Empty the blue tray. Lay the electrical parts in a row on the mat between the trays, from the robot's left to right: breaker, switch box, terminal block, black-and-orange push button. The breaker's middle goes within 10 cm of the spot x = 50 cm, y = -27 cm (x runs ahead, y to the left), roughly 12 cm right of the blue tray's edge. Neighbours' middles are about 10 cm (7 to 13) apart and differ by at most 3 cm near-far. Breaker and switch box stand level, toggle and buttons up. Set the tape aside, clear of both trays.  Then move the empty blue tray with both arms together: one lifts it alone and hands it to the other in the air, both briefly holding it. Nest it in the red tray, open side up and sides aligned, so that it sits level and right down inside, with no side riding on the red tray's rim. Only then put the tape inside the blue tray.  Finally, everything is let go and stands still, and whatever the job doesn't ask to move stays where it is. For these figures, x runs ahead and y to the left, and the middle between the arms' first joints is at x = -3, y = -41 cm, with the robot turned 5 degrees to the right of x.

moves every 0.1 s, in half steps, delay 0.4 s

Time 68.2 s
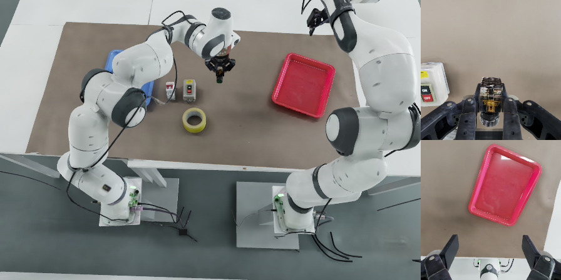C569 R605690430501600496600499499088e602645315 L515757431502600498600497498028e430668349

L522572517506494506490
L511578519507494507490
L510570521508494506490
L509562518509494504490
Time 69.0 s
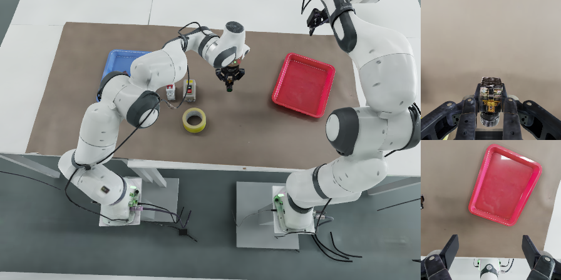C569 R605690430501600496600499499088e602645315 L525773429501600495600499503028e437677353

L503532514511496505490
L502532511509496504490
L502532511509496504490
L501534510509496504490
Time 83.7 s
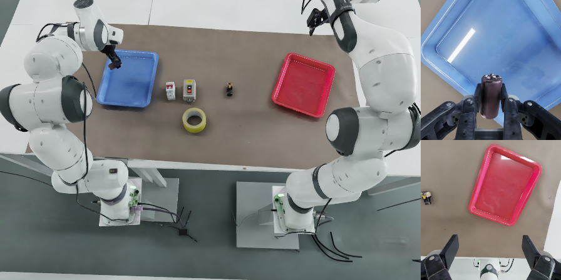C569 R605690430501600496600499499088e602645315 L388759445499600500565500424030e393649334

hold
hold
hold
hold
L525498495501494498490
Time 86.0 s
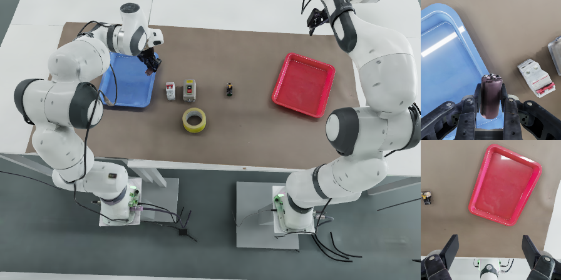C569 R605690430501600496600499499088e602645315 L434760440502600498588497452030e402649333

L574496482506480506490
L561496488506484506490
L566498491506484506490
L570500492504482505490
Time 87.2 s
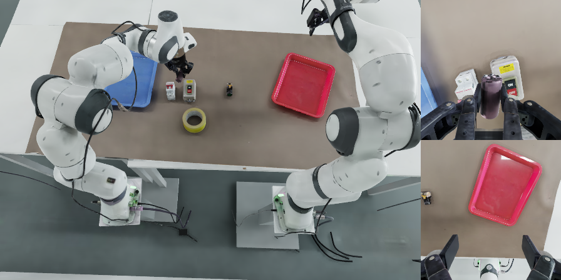C569 R605690430501600496600499499088e602645315 L469758431503600499598497479030e409651334

L580502491503480507490
L568502495503484507490
L569516494503484507490
L570528496503482507490
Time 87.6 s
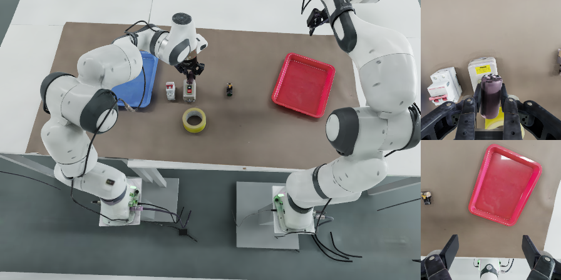C569 R605690430501600496600499499088e602645315 L481759428503600499599497489030e413653337

L575538495503480507490
L559534498503486507490
L539552502503492507490
L519566508504498505490
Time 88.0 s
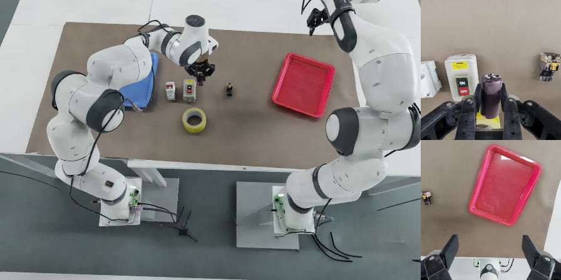C569 R605690430501600496600499499088e602645315 L493760426502600499600498499030e417656340

L509574511504500505490
L507566512505500503490
L503558509507500504490
L501546510507500504490
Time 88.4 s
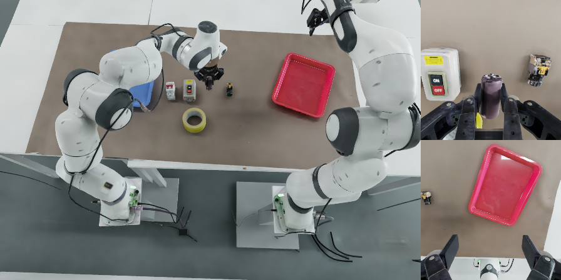C569 R605690430501600496600499499088e602645315 L501766424501600497600499505030e422660344

L499538509508502503490
L498530506508502503490
L498526506508502503490
L495524504508502506490
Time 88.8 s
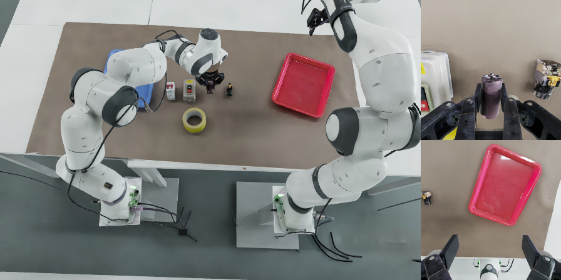C569 R605690430501600496600499499088e602645315 L502776425501600496600499506030e424663347

L495524504508502506490
L495524504508502506490
L496524502508502503490
L496518502508502503490
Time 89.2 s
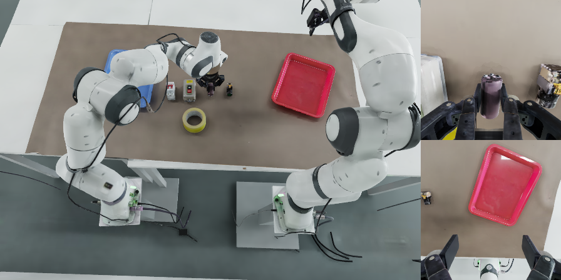C569 R605690430501600496600499499088e602645315 L502780425502600496600499506030e425665349

L494514501507502504490
L493508500507502504490
L493506503507502504490
L493504503507502504524
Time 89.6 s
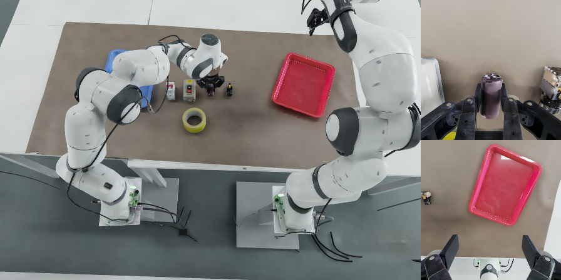C569 R605690430501600496600499499088e602645315 L502783425502600497600499506030e425666350

L493504503507502504524
L496504499508502503524
L497502498506500502516
L495502497
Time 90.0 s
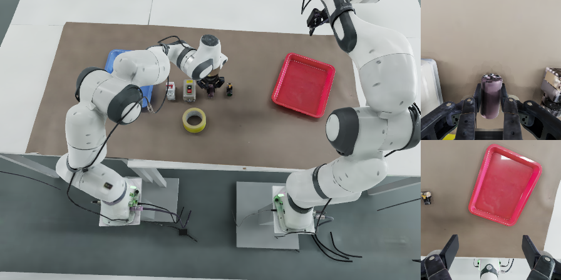C569 R605690430501600496600499499088e602645315 L502783426501600497600499506029e426666350

L493498496
L492494497
L494492498
L497492498
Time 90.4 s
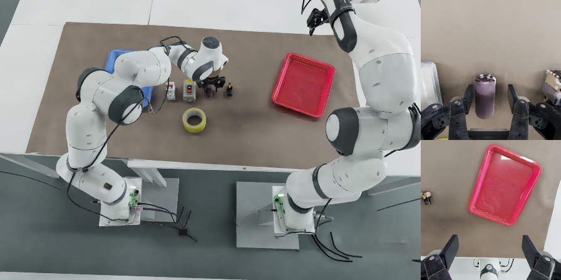C569 R605690430501600496600499499088e602645315 L502784426500600500600500505053e426666350

L497494498
hold
hold
hold
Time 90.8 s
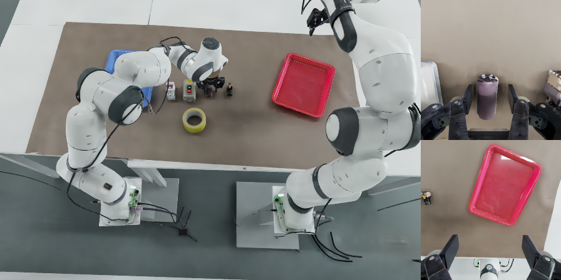C569 R605690430501600496600499499088e602645315 L502784426500600500600500506053e426665349

hold
hold
hold
L502478501
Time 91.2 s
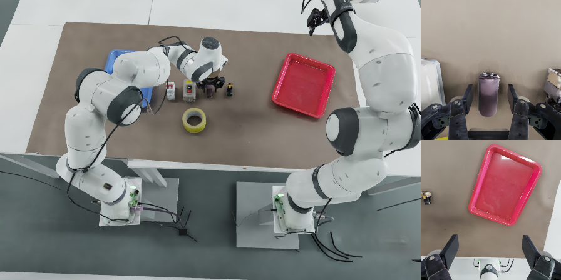C569 R605690430501600496600499499088e602645315 L501783425500600500600500506053e425665348

L502456501
L502414501
L501380498
L479362498496502499482
L461356498494502494482
L438400499492504490483
L418444500493506486500
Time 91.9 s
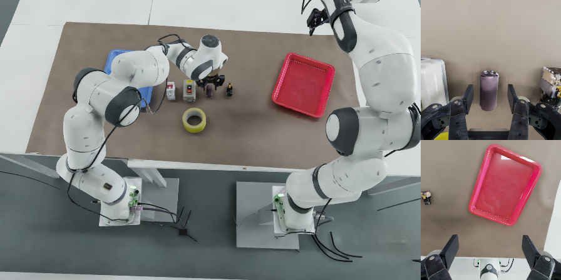C569 R605690430501600496600499499088e602645315 L501773427499600503600501506053e423661345

L407482498491508484500
L432502490492508487500
L436506491494508487500
L438504492496508485500
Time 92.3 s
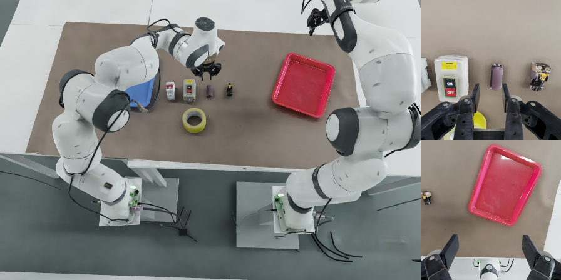C569 R605690430501600496600499499088e602645315 L493757429501600503600498507035e418656339

L427502494497508483500
L438498495497506486500
L432496498498506484500
L432494498498508484500
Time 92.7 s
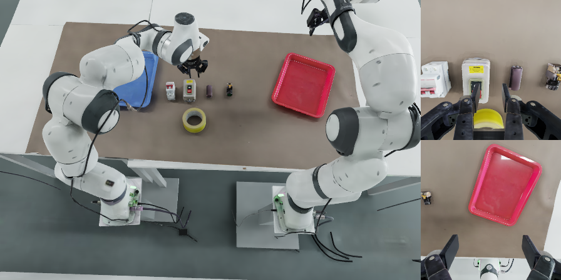C569 R605690430501600496600499499088e602645315 L481758430506600501600494505035e412652336

L423496499499508483500
L441496499500506486500
L438496499500506486500
L435496500500508486500
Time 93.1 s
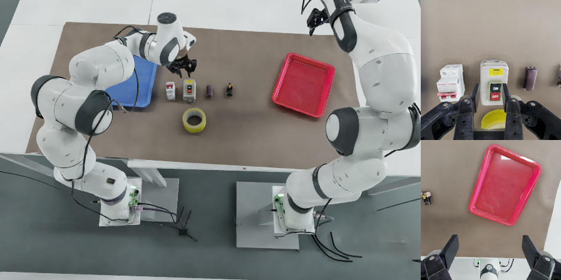C569 R605690430501600496600499499088e602645315 L467759431512599500599488504035e408650332

L426496503499508483500
L443496503500506486500
L439496505500506486500
L439494505501508484500
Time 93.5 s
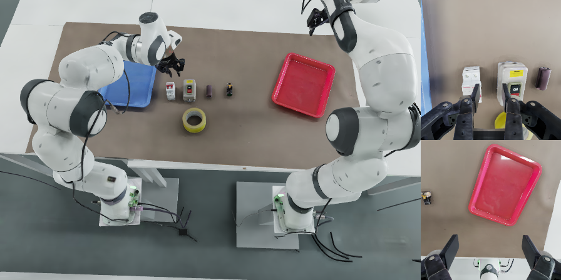C569 R605690430501600496600499499088e602645315 L457759432516599499599484503035e405648330

L429494505502508482500
L445494504501508484500
L440494503500506486500
L440494503501508484500
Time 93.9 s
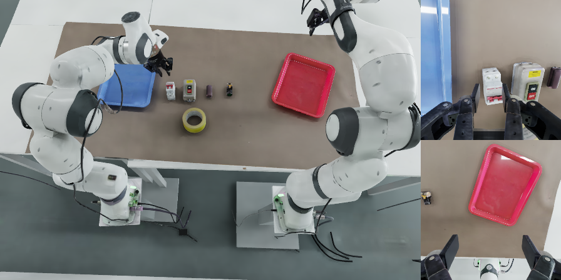C569 R605690430501600496600499499088e602645315 L444760433521598499598479502035e401647328

L432492505499508483500
L447492500498508484500
L443490503498508484500
L442490504499508483500
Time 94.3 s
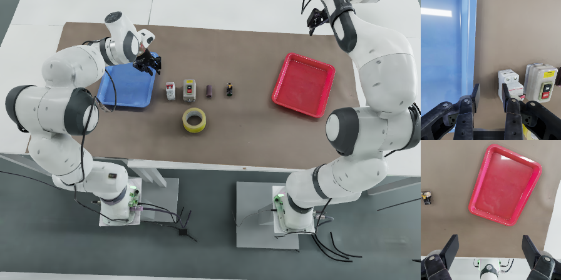C569 R605690430501600496600499499088e602645315 L434760435525597499597475502035e399647327

L434490509501508481500
L450490510501508484500
L446492512501508484500
L446492516501508481500
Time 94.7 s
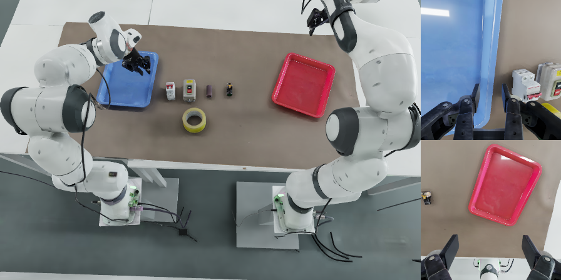C569 R605690430501600496600499499088e602645315 L420761435530595498595470501035e396647328

L435492521500508478500
L450494524501508481500
L447498529501508481500
L443500534501510481500
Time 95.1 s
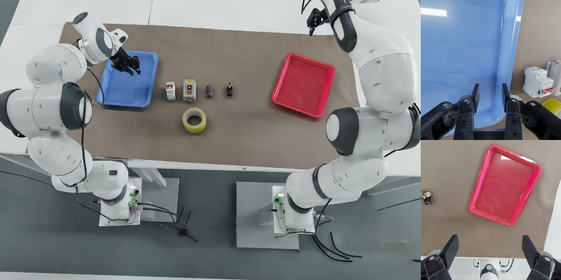C569 R605690430501600496600499499088e602645315 L408761435534594498594466500035e394647328

L435502536502510479500
L449502536502508482500
L444502537502508482500
L441502538501508481500
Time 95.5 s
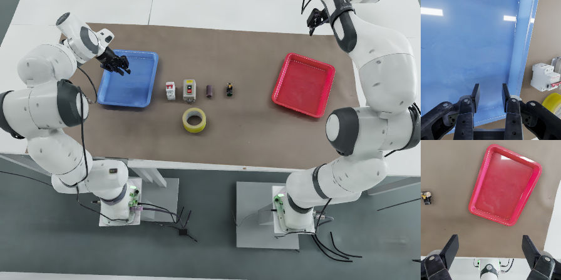C569 R605690430501600496600499499088e602645315 L399760435538592498592462499035e391648329

L430500540502510479500
L446500538503510481500
L440502539503508481500
L439502541503508481500
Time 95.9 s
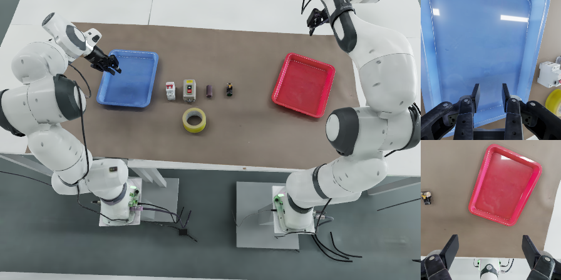C569 R605690430501600496600499499088e602645315 L387761436542590497590457499035e388649333

L430502540504510479500
L444502540505508482500
L452514540505508482500
L464522539504508483500
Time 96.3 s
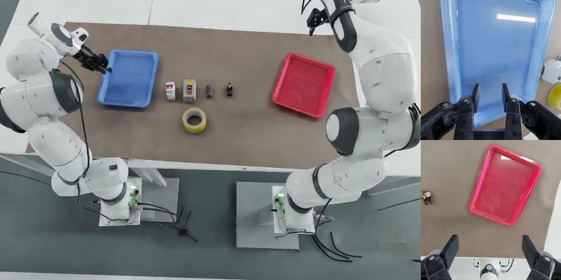C569 R605690430501600496600499499088e602645315 L376761437547588496588453498035e384652338

L471526536504510483500
L474524535506508484500
L480520533506508484500
L493516532506508487500
